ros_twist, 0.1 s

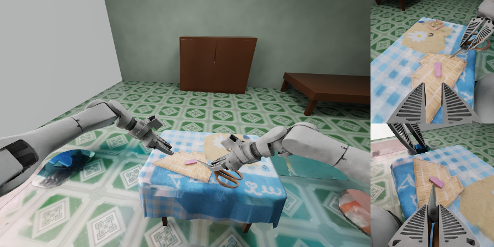R 542 -111 81, 35 53 -77, 83 -55 0, 25. L 617 100 116, 20 -61 -76, -95 -31 0, 39. Base. Camera 41 22 649, 84 0 -54, 0 -100 0

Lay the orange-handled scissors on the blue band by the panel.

right_twist: {linear: {x: -0.012, y: 0.047, z: -0.025}, angular: {x: -0.01, y: 0.04, z: 0.42}}
right_gripper: {position: 0.000}
left_twist: {linear: {x: 0.000, y: 0.000, z: 0.000}, angular: {x: 0.00, y: 0.00, z: 0.00}}
left_gripper: {position: 0.041}
cmd_vel: {linear: {x: 0.000, y: 0.000}, angular: {z: 0.00}}
